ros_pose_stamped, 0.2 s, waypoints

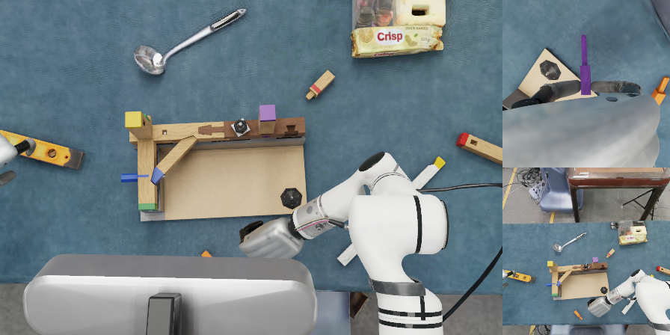R 256 -81 72, 26 -2 -97, -71 68 -21, 12, tips 5 100 112, -9 115 144, -17 78 93, -35 75 87, -51 83 81. L 374 367 213, -1 -28 -96, 74 -64 18, 38, tips -1 87 124, 19 121 151, 18 81 75, 34 84 74, 51 87 68. Camera 226 -42 1136, 15 0 -99, 0 -100 0
right_pose: {position: {x: 0.2560, y: -0.0815, z: 0.0722}, orientation: {x: -0.397, y: 0.908, z: -0.063, w: 0.114}}
right_gripper: {position: 0.0125}
right_thumb: {thumb_x: 0.0048, thumb_y: 0.1003, thumb_z: 0.1120}
right_index: {index_x: -0.0095, index_y: 0.1147, index_z: 0.1440}
right_middle: {middle_x: -0.0173, middle_y: 0.0784, middle_z: 0.0929}
right_ring: {ring_x: -0.0346, ring_y: 0.0748, ring_z: 0.0874}
right_little: {little_x: -0.0513, little_y: 0.0832, little_z: 0.0814}
left_pose: {position: {x: 0.3740, y: 0.3666, z: 0.2133}, orientation: {x: 0.904, y: 0.403, z: -0.062, w: 0.129}}
left_gripper: {position: 0.0378}
left_thumb: {thumb_x: -0.0007, thumb_y: 0.0875, thumb_z: 0.1236}
left_index: {index_x: 0.0191, index_y: 0.1214, index_z: 0.1509}
left_middle: {middle_x: 0.0182, middle_y: 0.0805, middle_z: 0.0751}
left_ring: {ring_x: 0.0338, ring_y: 0.0836, ring_z: 0.0735}
left_little: {little_x: 0.0509, little_y: 0.0865, little_z: 0.0684}

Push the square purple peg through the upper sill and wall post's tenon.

right_pose: {position: {x: 0.2850, y: -0.0786, z: 0.0772}, orientation: {x: -0.517, y: 0.805, z: -0.081, w: 0.279}}
right_gripper: {position: 0.0000}
right_thumb: {thumb_x: 0.0047, thumb_y: 0.1001, thumb_z: 0.1125}
right_index: {index_x: -0.0095, index_y: 0.1150, index_z: 0.1442}
right_middle: {middle_x: -0.0174, middle_y: 0.0784, middle_z: 0.0931}
right_ring: {ring_x: -0.0345, ring_y: 0.0748, ring_z: 0.0873}
right_little: {little_x: -0.0513, little_y: 0.0832, little_z: 0.0813}
left_pose: {position: {x: 0.3737, y: 0.3660, z: 0.2137}, orientation: {x: 0.904, y: 0.403, z: -0.063, w: 0.130}}
left_gripper: {position: 0.0429}
left_thumb: {thumb_x: -0.0009, thumb_y: 0.0879, thumb_z: 0.1228}
left_index: {index_x: 0.0191, index_y: 0.1204, index_z: 0.1507}
left_middle: {middle_x: 0.0183, middle_y: 0.0804, middle_z: 0.0752}
left_ring: {ring_x: 0.0338, ring_y: 0.0836, ring_z: 0.0734}
left_little: {little_x: 0.0508, little_y: 0.0866, little_z: 0.0682}
